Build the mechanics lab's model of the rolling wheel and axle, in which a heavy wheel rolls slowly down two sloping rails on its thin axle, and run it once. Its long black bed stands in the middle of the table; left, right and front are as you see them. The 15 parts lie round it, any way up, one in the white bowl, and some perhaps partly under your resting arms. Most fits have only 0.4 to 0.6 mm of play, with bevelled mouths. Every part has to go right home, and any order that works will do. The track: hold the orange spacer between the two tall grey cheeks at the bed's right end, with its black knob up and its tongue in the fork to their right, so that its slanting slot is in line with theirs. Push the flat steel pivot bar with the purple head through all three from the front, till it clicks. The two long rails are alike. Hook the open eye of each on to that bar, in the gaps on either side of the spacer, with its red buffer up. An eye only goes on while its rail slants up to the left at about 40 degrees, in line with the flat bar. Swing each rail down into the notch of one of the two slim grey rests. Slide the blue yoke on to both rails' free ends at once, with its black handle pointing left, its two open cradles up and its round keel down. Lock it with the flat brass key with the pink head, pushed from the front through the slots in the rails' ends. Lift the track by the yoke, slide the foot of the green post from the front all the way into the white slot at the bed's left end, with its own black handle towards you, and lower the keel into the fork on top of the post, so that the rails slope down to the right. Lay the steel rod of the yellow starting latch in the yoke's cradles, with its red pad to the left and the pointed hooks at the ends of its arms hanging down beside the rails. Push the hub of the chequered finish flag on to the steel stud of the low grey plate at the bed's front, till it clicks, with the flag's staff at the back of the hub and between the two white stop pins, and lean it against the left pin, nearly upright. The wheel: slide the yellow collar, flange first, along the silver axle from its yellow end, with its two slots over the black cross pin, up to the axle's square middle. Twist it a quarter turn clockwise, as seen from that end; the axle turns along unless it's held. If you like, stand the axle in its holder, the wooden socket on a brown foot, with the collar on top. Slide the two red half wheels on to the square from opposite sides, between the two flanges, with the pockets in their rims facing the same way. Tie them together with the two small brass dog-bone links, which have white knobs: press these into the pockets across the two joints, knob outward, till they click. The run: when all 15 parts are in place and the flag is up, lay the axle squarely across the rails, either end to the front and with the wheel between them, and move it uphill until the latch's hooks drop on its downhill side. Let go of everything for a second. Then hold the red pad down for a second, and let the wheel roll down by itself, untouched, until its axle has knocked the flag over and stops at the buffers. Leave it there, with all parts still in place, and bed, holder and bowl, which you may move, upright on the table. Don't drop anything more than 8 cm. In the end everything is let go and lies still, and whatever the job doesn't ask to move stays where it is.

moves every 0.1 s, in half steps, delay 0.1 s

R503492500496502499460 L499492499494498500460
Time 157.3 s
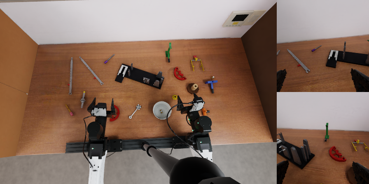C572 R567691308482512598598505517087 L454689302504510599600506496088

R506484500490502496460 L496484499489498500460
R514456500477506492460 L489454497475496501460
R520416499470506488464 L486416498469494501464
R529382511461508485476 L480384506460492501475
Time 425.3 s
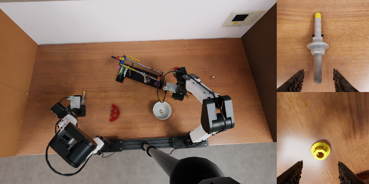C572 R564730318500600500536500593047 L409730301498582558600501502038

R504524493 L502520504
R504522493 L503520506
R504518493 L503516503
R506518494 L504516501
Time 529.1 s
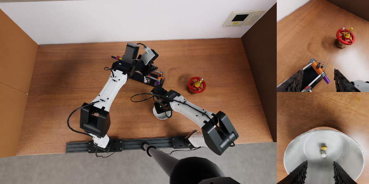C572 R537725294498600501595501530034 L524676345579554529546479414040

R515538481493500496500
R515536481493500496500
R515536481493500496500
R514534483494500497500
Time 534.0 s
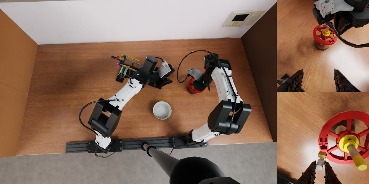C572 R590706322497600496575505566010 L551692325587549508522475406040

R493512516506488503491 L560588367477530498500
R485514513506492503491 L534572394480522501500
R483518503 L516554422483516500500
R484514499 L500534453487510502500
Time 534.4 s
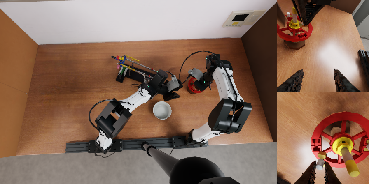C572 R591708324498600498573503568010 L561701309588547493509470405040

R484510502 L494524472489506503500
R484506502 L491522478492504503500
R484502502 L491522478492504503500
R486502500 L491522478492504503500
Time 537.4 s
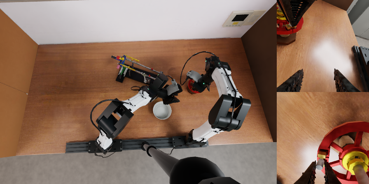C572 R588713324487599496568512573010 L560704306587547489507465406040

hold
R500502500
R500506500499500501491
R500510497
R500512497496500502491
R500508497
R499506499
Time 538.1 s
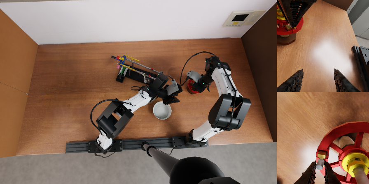C572 R588714323486599495568513572010 L560704306587547489507465406040

hold
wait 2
R499502499497500500514
R500502500497500500510
R500500503500500500507
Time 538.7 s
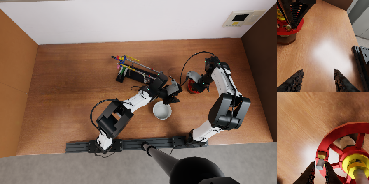C572 R588715323486599493568514572020 L560704306587547489507465406040

R500496503
R500494503
R500494503
R500494503
R500494503
R499494504503500497500
R497492503504502496500
R499492504507502490500
R501492501507504487500
R501492499508504483500
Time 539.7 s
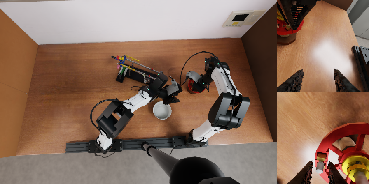C572 R588714325487599496568511573020 L560704306587547489507465406040

R503496491507506481500
R504496490507508481500
R504496490507508481500
R505496491505508483500
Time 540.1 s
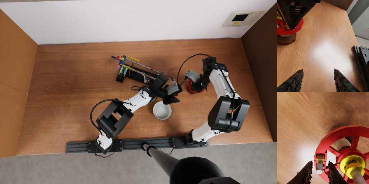C572 R587714325495600502570503572020 L560704306587547489507465406040

R507498490504506484500
R507500490501506487500
R507500490498504490500
R505500491498504493500
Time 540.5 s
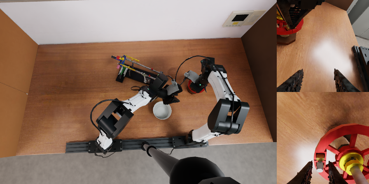C572 R587714325498600503571500571020 L560704306587547489507465406040

R504500493500502494500
R503500491
R501498496
hold
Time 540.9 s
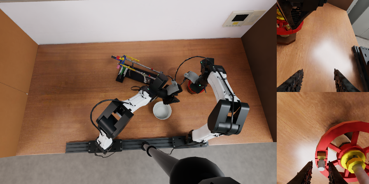C572 R588713324500600502571499570020 L560704306587547489507465406040

hold
hold
hold
R500500500500500500480
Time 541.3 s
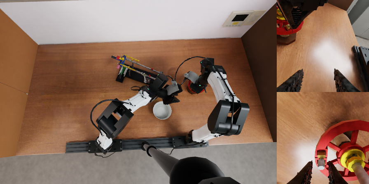C572 R588713324500600503571498570020 L560704306587547489507465406040

R500500500500500500480
R500500500500500500492
R500500500500500500492
R500500500500500500492
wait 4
R500506500
R499510499497500500492
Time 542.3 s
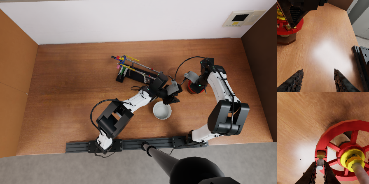C572 R588714324500600503571498570008 L560704306587547489507465406040

R499514499494500500492
R500518497493500502492
R501518499493500502492
R501516499493500502492
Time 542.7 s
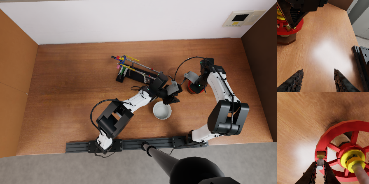C572 R588714324501600503571498570008 L560704306587547489507465406040

R501516499493500502492
R501516499493500502492
R501516499494500500492
R501516499494500500492
R501514499
R501510499
R501510499
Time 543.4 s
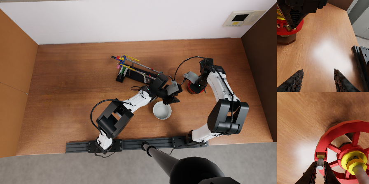C572 R588715324500600502571498570008 L560704306587547489507465406040

R501512499494500500492
R501516499493500502492
R501520499493500502492
R500522497493500502492
R501522496493500502493
R501522496493500502493
R501522496493500502493
R500522497493500502493
R500522497493500502493
R501522496493502502493
R501522496493502502493
R501522496493500502493
R500520497493500499493
R500520497494500494493
R501520496491500492493
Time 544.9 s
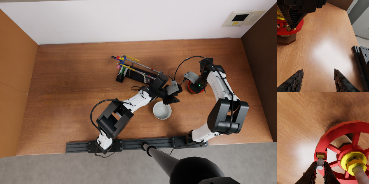C572 R588715324502600501571498570008 L560704306587547489507465406040

R501520496488502492493
R503520497487502496493
R504518496486502500493
R503518497490500502493
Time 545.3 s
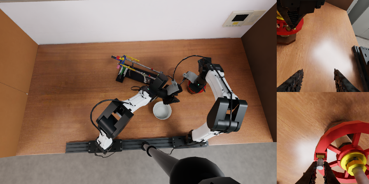C572 R588715324503600498571499570008 L560704306587547489507465406040

R501518499494500503493
R499516499499500501493
R497516500500500500493
R499516499501500496493
R501516499501500493493
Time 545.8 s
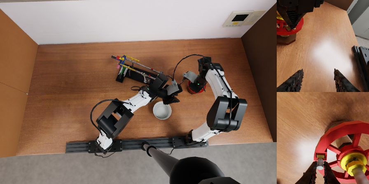C572 R588715324504600497571499570008 L560704306587547489507465406040

R500516497498500490493
R501516499497500489493
R501516499494500492493
R501516499491502495493
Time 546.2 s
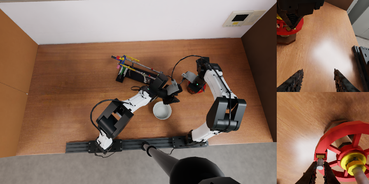C572 R588715324508600497571496571008 L560704306587547489507465406040

R501516499489502500493
R504516498490502505493
R504514498493502507493
R500514500497500509493
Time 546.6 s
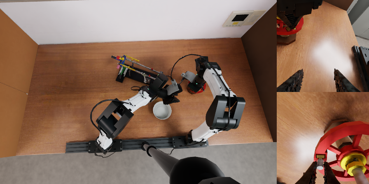C572 R588715324509599495571497571008 L560704306587547489507465406040

R500514500500500508493
R500514500503500508493
R499514499503500506493
R499514499503498500493
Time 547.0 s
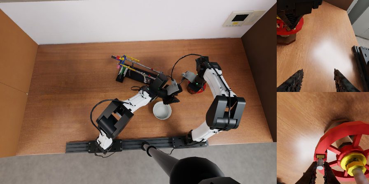C572 R588715324508600496571497570008 L560704306587547489507465406040

R497516497500498500493
R499516499497498500493
R500516497
R501516499
R501516499
R501516499
R501516499
R500516497
R500516497
R500516497
R500508500
R500500500500500500493
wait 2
R499502501500500500528
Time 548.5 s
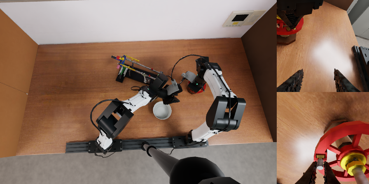C572 R588715324508600496571497570008 L560704306587547489507465406040

R499502501500500500528
R499500501500500500519
hold
hold
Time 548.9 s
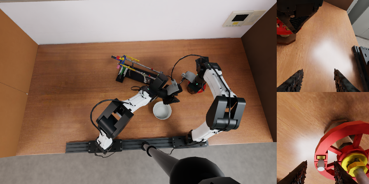C572 R587715324508600496571497570035 L560704306587547489507465406040

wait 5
R500496500
R500492500
R499480501
R497468503
R497454506
R497444511507500501500
R502438513510504501500
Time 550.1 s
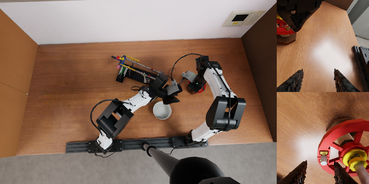C572 R587712323508599493571499570035 L560704306587547489507465406040

R506434514511506503500
R509430514514510502500
R509428514516512504500
R513428512520520508500
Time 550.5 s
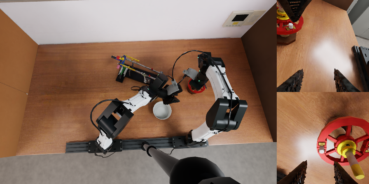C572 R588703325508600496573497568035 L560704306587547489507465406040

R517430514523528511500
R517444514526534513500
R516458515527536518500
R516470512526536519500
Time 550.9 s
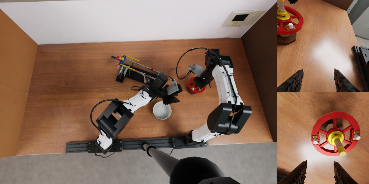C572 R591698326504600503582495557035 L560704306587547489507465406040

R514480511526536519500
R513488504520534519500
R511492500519534521500
R513494501519532521500
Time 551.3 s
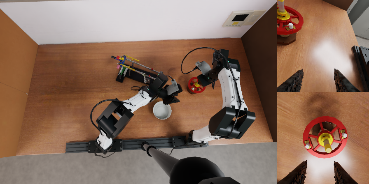C572 R595696330499599517592495539035 L560704306587547489507465406040

R511494500520532519500
R504498498515524517500
R500502497509516514500
R497506500506510511500
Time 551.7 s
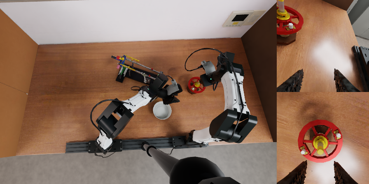C572 R596697331496597523596497528035 L560704306587547489507465406040

R499506499506508508500
R494506497504504507500
R493506496503502506500
R494502497503500506500
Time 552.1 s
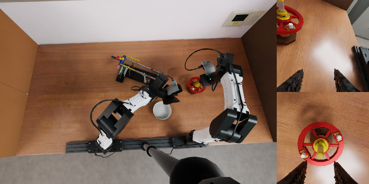C572 R596699331495597524597498526035 L560704306587547489507465406040

R494500494
R494498494
R496498496
R496498496
R496498496
R496496496
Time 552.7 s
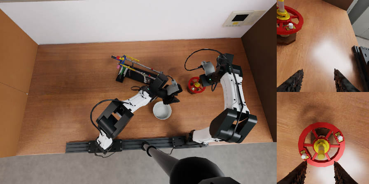C572 R595700331494597524596500526035 L560704306587547489507465406040

R500494497
R501494499
R501496499
hold
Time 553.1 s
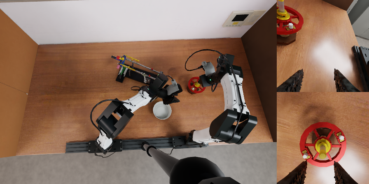C572 R595699331493596525597500526035 L560704306587547489507465406040

hold
hold
R504506501
R509512503499502499500
R506518506
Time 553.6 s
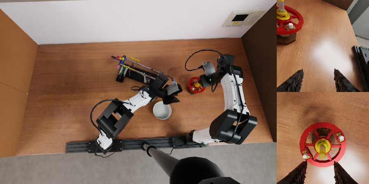C572 R596699331493596526597500525035 L560704306587547489507465406040

R502524507
R500528506
R497532503493500502500
R497532503493500502500
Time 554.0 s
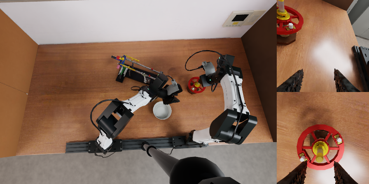C572 R596700332494596528597499525035 L560704306587547489507465406040

R496536504493500502500
R496536504493500502500
R496532502493500502500
R496526502493500502500
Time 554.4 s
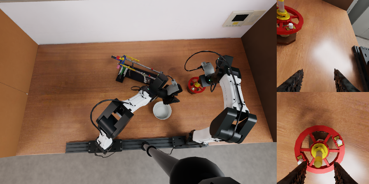C572 R597703333494596528597499525035 L560704306587547489507465406040

R497522500493500502500
R497520500493500502500
R496520502493500502500
R496518502493500502500
R499514501
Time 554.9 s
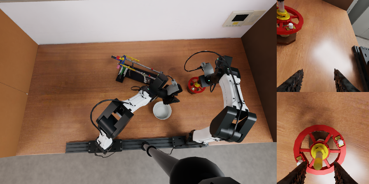C572 R597705332493596526597500525035 L560704306587547489507465406040

R499504501
hold
hold
hold
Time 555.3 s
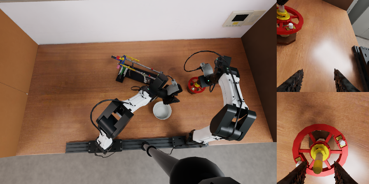C572 R596706332493597525597501525035 L560704306587547489507465406040

R499498501501500499465
R500498503501500499465
R501498501501500499488
R501498501501500499489
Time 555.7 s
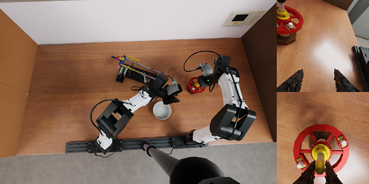C572 R596706333493597525597501525012 L560704306587547489507465406040

R501498501501500499489
R501498501501500499489
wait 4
R501486499504500498490
R501474499506500497490
R500464497510500495490
R501452496513500495490
R500442494515500495490
R500440494517500494490
R500440494518500495490
R498438493518500495490
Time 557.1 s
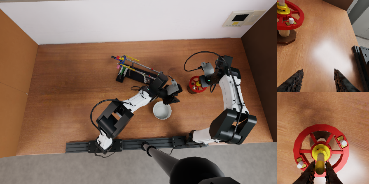C572 R596701332495596529597498525012 L560704306587547489507465406040

R498444496517500497490
R499456499513500498490
R500468500510500498490
R499474501508500500490
